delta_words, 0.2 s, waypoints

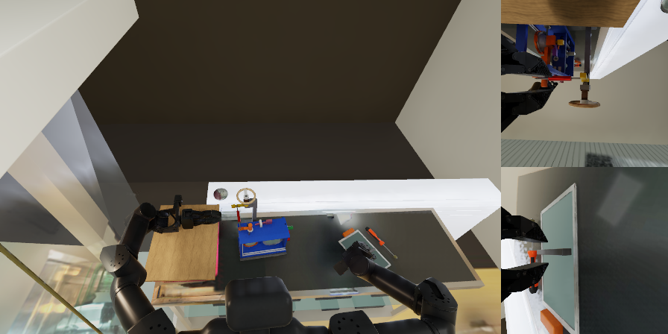R 592 1148 522, 61 71 35, -49 -1 87, 35. L -126 969 602, 99 5 13, 5 -100 3, 23. Camera 1179, 1 73 68, 100 -2 0

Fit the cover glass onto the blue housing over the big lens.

R right 6 down 6 away 2 tipright 1 close 1 L right 0 tipaway 1 open 1
